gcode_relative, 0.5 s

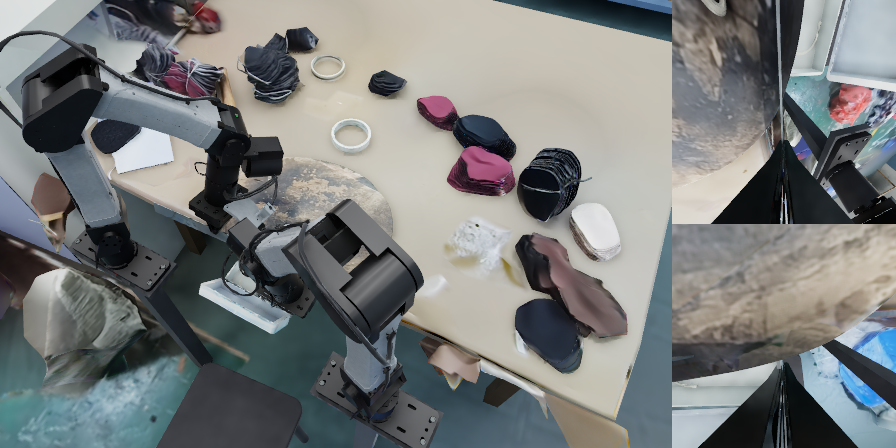R 97 -62 -11, 17 -2 -98, -2 -100 2, 3. L 134 145 42, -29 13 -95, -96 -4 29, 2. Camera -193 -319 869, 46 27 -85, 49 -87 -1

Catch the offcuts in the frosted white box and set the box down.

T1 G91 G1 X0.0 Y0.0 Z0.0 A0.0 B0.0 C0.0 S0.0
T2 G91 G1 X-0.4 Y24.7 Z40.2 A-11.0 B1.1 C3.3 S0.0
